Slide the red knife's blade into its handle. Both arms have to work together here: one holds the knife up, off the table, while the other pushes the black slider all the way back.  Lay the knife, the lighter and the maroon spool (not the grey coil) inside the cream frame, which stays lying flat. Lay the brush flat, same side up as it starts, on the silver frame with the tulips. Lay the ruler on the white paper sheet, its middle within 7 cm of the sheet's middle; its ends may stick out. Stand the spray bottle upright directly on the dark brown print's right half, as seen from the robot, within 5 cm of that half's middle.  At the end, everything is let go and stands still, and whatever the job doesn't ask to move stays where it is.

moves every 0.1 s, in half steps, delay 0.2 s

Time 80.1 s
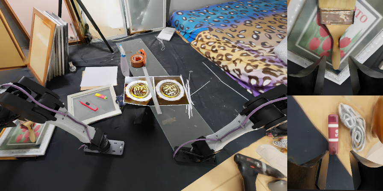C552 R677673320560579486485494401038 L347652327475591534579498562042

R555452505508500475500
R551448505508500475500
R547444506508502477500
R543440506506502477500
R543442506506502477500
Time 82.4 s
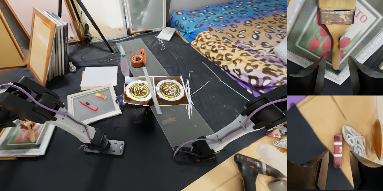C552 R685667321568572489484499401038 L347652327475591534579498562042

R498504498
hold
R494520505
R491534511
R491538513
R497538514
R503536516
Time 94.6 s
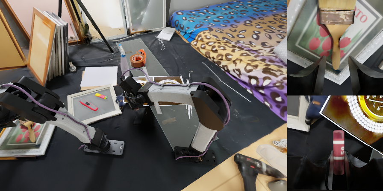C552 R483661359469581550581494558019 L347652327475591534579498562042

R361450535514460527490
R384454526514468525490
R386456522512468525490
R380456523512468525490
R364456528512466525490
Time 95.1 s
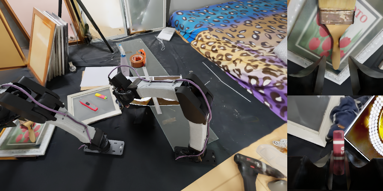C552 R469661362460580544571496571019 L347652327475591534579498562042

R389460520512472521490
R397470513510468519490
R397476513508464517490
R385480518508460517490
R391498514508466517490
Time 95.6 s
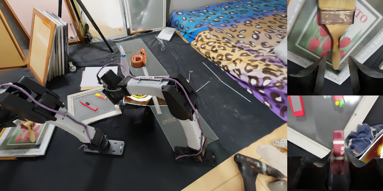C552 R453661366451579538559498580019 L347652327475591534579498562042

R404510509508474517490
R418512503508480517490
R426506507508486517490
R431494510510488521490
R433482514512492523490
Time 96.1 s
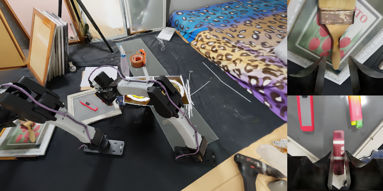C552 R443671367449581530549499587019 L347652327475591534579498562042

R439472514512492525490
R437472514512492527490
R441476513512492525490
R443482513512492525490
R447488511512492523490
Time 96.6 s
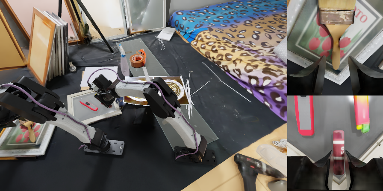C552 R441674368448580530549499587019 L347652327475591534579498562042

R449492509510492521490
R452498506510492519490
R456498506510492519490
R458498504508492517490
R460498504508492517490
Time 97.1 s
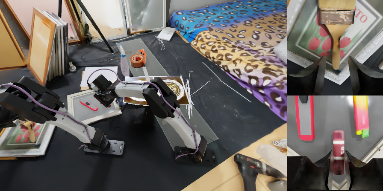C552 R439674369446578531549499587019 L347652327475591534579498562042

R462498503507494515490
R462498501507492515490
R464498501507492515490
R466496501505494514490
R472494501505496512490
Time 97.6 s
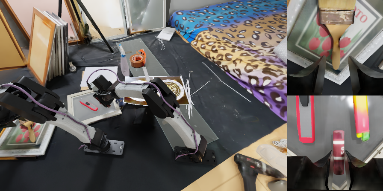C552 R438675369444577531548499588019 L347652327475591534579498562042

R478492500503496510490
R484492501503498508490
R492494503
R496494504
R500494504
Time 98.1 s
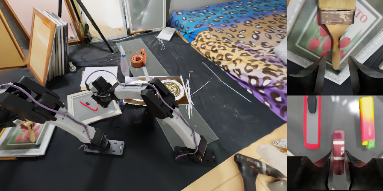C552 R434675368440574531546500589019 L347652327475591534579498562042

R500494504
R502494504
R502494504
R502494504
R502494504
R502494504
R502496504
R502494504
R502494504
R502496502
R502496504
R502496502
R500496502
R500496502500500500515 L524498520504502504536
R500496502500500500515 L550496538509504505536
R500496502500500500514 L567492552513504509522
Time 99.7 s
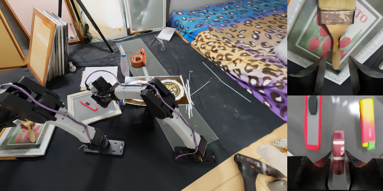C552 R434675368440573531545500589019 L347653326476591534579498562056

R500468500 L564472567518504518500
R500442500 L555464575522504524500
R500416500 L553468576524504522500
R498412502 L533474559522502518500
R512400499502506504500 L533478559522502516500
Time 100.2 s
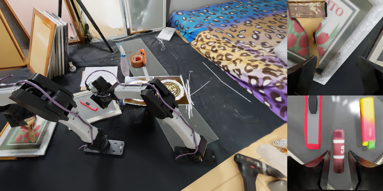C552 R434674368441575530545500589033 L364653334475589539580497559077

R530392495502510504500 L540478563522502518500
R540376494503514506500 L557478571524504518500
R534390497505514506500 L542474563522504516500
R548412494502520504500 L538470561522502518500
R565436490500528500500 L542476563524500516500
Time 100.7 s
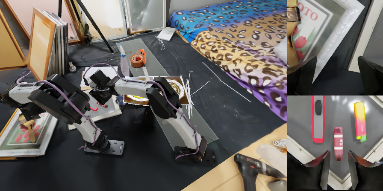C552 R437659367440574532548500588033 L376653343472584546582496557077

R583446489500534498500 L558480569524502516500
R564444494502528502500 L539476557522502516500
R564438498505528506500 L535474555522500518500
R572444496505528506500 L537478557522498518500
R588452494505530506500 L552480562522498518500
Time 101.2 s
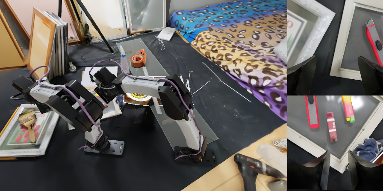C552 R450655364448576540560499580033 L388652354469577556584495554077

R564450502507524507500 L535476551518496516500
R563448508509526511500 L529474550520494518500
R565452510509526511500 L531476551520492518500
R583460503507528511500 L547480558522494518500
R559456511509524511500 L533474549520494516500
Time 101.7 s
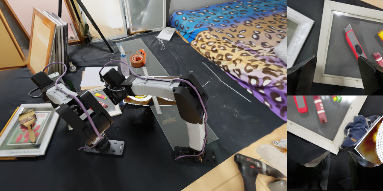C552 R464654360455578544569498573033 L399651362468572561586495551077

R557454511511526513500 L526470548522490518500
R561458509511528513500 L531472553524490518500
R581466503509530511500 L546474560526492518500
R561462509509526511500 L531472549524492516500
R559458511511528511500 L525468550526488518500
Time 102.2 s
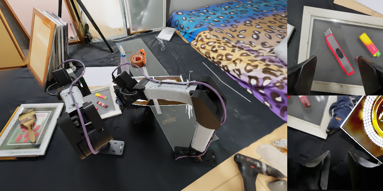C552 R479653358461578550577498563033 L413651371468567567589496546077

R565464508509528511500 L529466554528488518500
R584472500509532509500 L544466562530490517500
R567470506509528509500 L529464552528490516500
R567470504509528507500 L525462552529488515500
R572474502507528505500 L533468555529488513500
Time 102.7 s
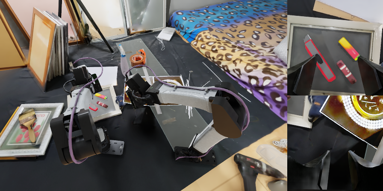C552 R493651356467576557585498552033 L425651380467560573590498543077

R592480498506532503500 L546472564529490513500
R576480499506526501500 L533476551527490510500
R578482495504526502500 L529470552529486511500
R584488492502528500500 L537468555531488511500
R601492487502532498500 L552468566533490511500
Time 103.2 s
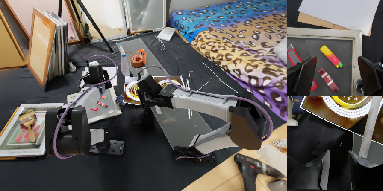C552 R504649355473573563591499541033 L434650388464552578591500542077

R581490491502526498500 L537468553529490509500
R581490489502526498500 L533460555533488507500
R587494488502526498500 L540452561535488507500
R603496485502530498500 L555450571537490509500
R583492487502526498500 L546446562535492505500
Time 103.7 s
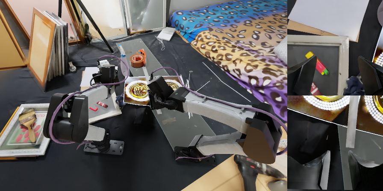C552 R519650353482573566596500527033 L445652396462545581591504540077

R581492487502524498500 L542438565539490505500
R585498484500526496500 L546438566540490502500
R601502481500530496500 L559442575539492505500
R579498481500524496500 L550448560534494503500
R579498481500522496500 L542446565532492503500
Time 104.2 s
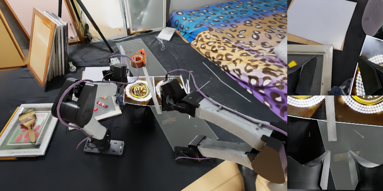C552 R534649351491572569599500512033 L457652406462535586592506538077

R585500480498524496500 L540446571532492503500
R600502477498526496500 L552450584530494503500
R574500477498516496500 L540456565526494502500
R568502474496512496500 L530458566522494500500
R572504471494512497500 L525460572520492500500
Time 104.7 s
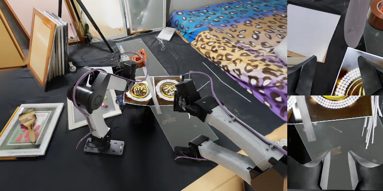C552 R551648350505571570600501493033 L467650418462526589592505538077

R588506470494518497500 L530466586518494498500
R562504474496510496500 L522474564514494499500
R556504473496506496500 L511476535512494499500
R560506475494506499500 L503476514512494501500
R580504473496512498500 L501476508510494501500
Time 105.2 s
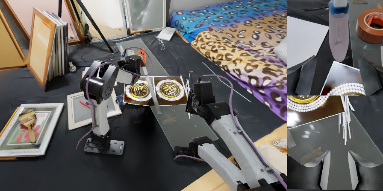C552 R564649347514572568598500479033 L472649429462523590592503539077

R552502477496504498500 L501478508510494501500
R544502480498500498500 L501478508510494499500
R549502482498500500500 L501478508510494499500
R566500480500508500500 L501478508510496499500
R549498488500502498500 L503484506508498499500
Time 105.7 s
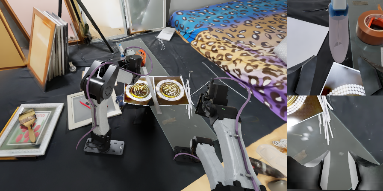C552 R580650343525573564593500464033 L471648430460522589592503540077

R532494497502496498500 L504490504
R526494502504494498500 L504496502
R532492503504498498500
R531488505506498497500
R525486510508496497500
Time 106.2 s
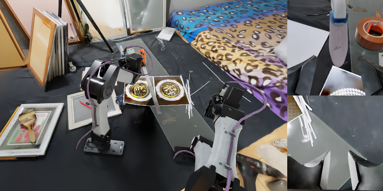C552 R590651339530574560589500455033 L471646431459518589591501541077

R521484512508496495500
R521482514510496495500
R521482514510498495500
R523482512508498495500
R521480512507498493500
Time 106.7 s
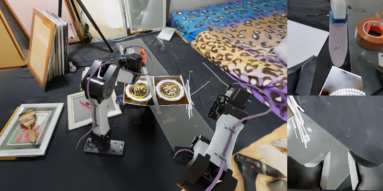C552 R594652338531575558588500453033 L471646431459518589591501541077

R515480513507496493500
R511476515509496493500
R509476515509496493500
R507478515510496495500
R507478513510496495500
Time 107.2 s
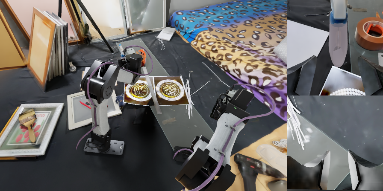C552 R596652338532575558588500452033 L471646431459518589591501541077

R507478513508496495500
R507480511507496493500
R505480510506496495500
R505484508506498495500
R503488506
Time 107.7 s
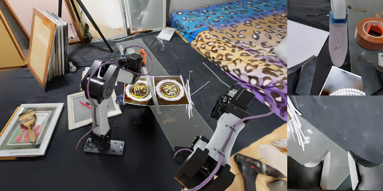C552 R596651339532574560588500453033 L471646431459518589591501541077

R502496502
hold
hold
L490510527500494500500
L481518552500490500500
L474520569500486500500
